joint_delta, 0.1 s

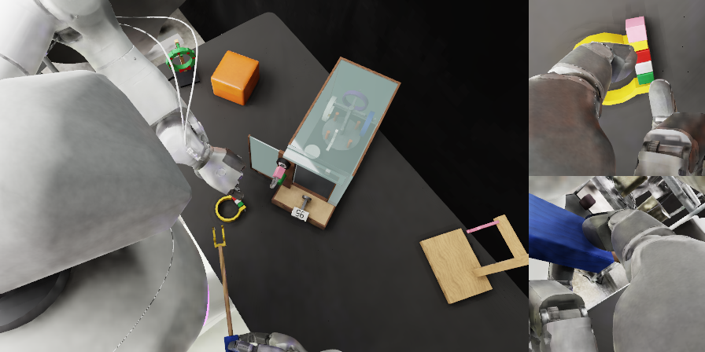R joints 117 -51 -85 111 -21 25 8, 111 -190 132, -73 68 -6, -5 3 100, 13, tips -45 -81 192, -43 -102 191, -23 -75 100, -5 -78 94, 15 -85 83. L joints 107 -37 -58 111 -129 -5 -16, 321 103 61, 20 10 -97, 48 -87 1, 20, tips -40 83 194, -39 109 193, -17 76 102, 2 79 96, 21 80 84. Camera 180 -208 948, 24 29 -93, 77 -64 0

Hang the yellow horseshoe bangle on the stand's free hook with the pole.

R500500500500500500500487t500500500i500501500r500500500 L456564534475524512498503t500501500
